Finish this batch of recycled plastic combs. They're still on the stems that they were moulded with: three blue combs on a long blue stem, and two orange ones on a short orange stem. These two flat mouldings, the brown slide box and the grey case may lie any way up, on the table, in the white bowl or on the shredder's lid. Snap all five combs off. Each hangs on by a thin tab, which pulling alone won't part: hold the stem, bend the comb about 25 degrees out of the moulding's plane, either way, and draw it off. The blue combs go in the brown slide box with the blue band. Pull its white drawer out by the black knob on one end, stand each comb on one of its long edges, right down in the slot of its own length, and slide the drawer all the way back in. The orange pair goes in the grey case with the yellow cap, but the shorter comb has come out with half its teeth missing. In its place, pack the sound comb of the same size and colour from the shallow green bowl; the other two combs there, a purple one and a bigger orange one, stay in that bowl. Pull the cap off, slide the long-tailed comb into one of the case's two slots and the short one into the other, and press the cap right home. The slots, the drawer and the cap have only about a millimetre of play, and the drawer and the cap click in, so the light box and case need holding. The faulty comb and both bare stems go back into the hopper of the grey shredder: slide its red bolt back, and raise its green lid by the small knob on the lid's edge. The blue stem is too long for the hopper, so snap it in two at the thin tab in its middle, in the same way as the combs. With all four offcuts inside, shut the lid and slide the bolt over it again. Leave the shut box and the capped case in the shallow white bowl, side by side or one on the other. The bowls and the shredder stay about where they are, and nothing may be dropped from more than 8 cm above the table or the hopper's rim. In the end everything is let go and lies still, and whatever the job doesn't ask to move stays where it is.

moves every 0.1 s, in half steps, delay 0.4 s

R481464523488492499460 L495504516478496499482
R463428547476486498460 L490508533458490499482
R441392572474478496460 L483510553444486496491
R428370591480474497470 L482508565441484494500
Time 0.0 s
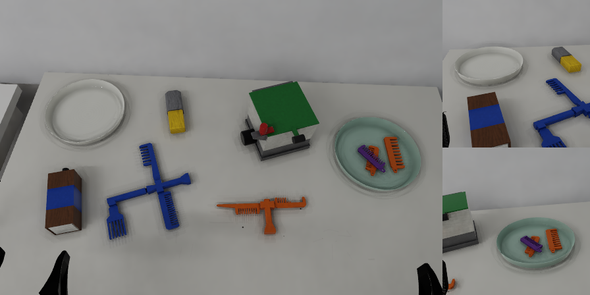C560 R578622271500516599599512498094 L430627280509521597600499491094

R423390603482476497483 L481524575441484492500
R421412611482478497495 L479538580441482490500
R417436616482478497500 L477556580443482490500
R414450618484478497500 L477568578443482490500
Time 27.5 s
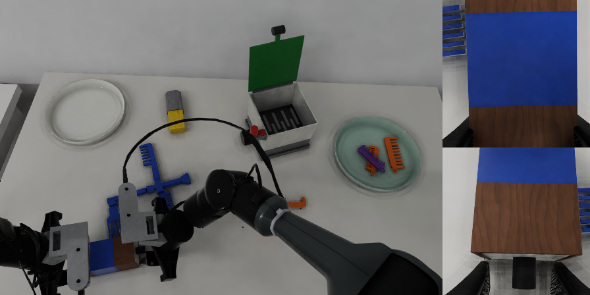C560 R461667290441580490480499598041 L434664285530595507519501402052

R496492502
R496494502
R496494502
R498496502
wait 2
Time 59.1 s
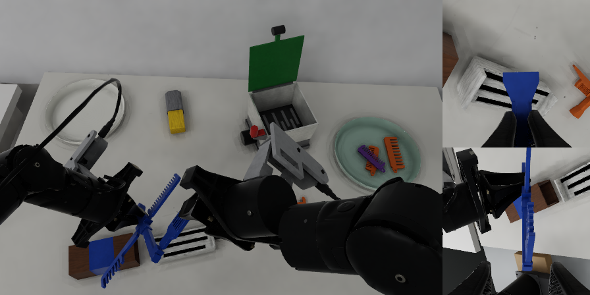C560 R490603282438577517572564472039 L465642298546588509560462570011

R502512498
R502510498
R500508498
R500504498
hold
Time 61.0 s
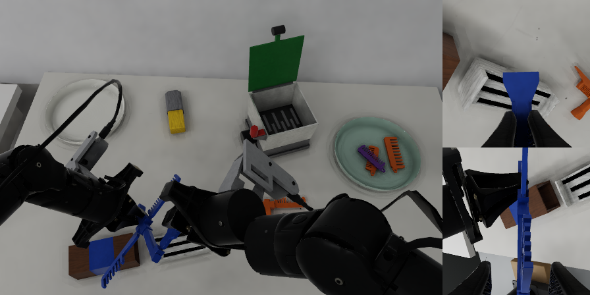C560 R484613283438577517572564472039 L465642298546588508560462570011

hold
hold
R502504502495512510496
R506506500489522521497
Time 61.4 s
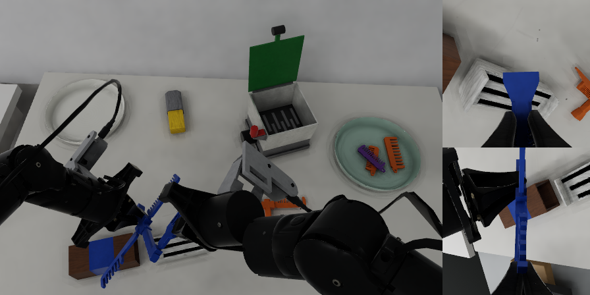C560 R483613283439577516572563472004 L464642298546588508560462571011

R510508499486530529496 L504498498
R510508495482534533496 L504498498
R508508495482534535496 L504496498
R508508495480534535496 L504496498
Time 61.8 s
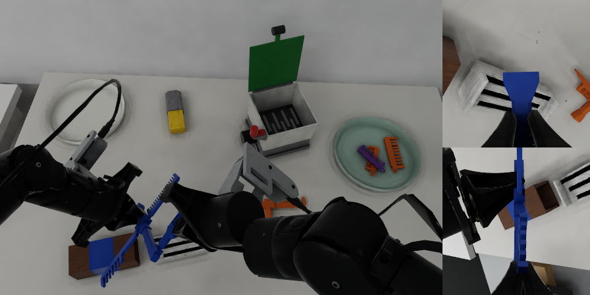C560 R484614283438576518570564469004 L464643299546589509560462570011

R506506496482534535496 L504498498
R506506494482534535496 L504498498
R512508497482532533496 L504498498
R516508501484528529496
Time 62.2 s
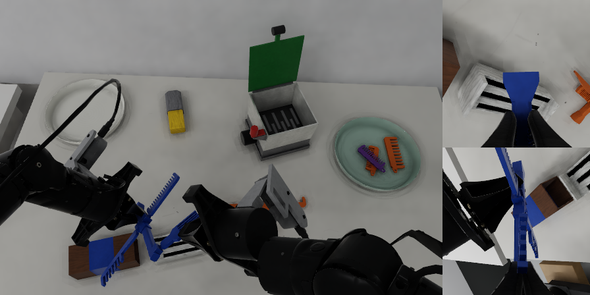C560 R485616282430567524552571452004 L464643299545589509560462570011

R516506503489522523496
R516502507495516514496
R517502509499512510496
R519502509498508506496
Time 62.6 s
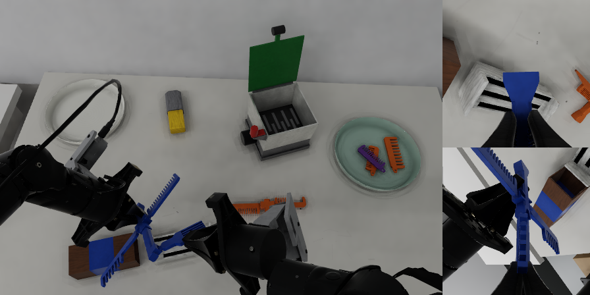C560 R486618280424557531528572437004 L464643299545589509560462570011

R521504509498508506496
R521506509498508506496
R519504511500506502496 L496498502
R515504511 L494500502
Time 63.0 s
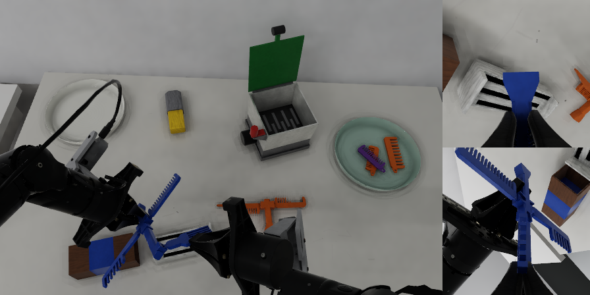C560 R488619280422551535516571432004 L465643298546588509559462571011

R515502511 L494500502
R515502511 L494500502
R515502511 L494500502
R515502511 L496500502
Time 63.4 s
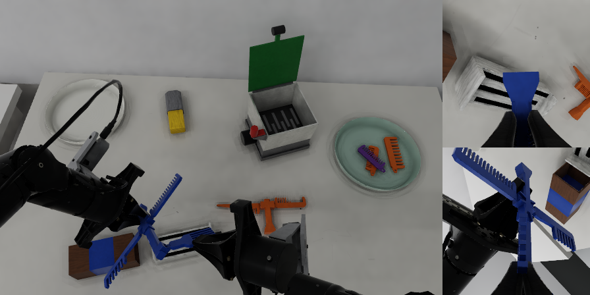C560 R489619280421549536511570430004 L465642298547588508559462572011

R513502511 L496500500
R509502509 L496502500
R495504492
R489502485498494500496 L500500502498494498490
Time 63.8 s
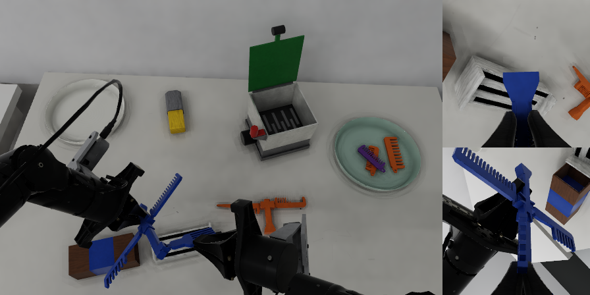C560 R490619280421549537511571430004 L465642298547588508559462571011

R489502485500494500496 L500500502498494498490
R489500487498494500496
R493502490
R496500494
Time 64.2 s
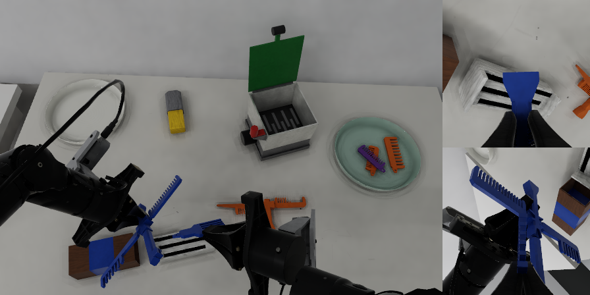C560 R492619283423549540509571430004 L465642298546588508562462569011

R498498498
hold
hold
hold
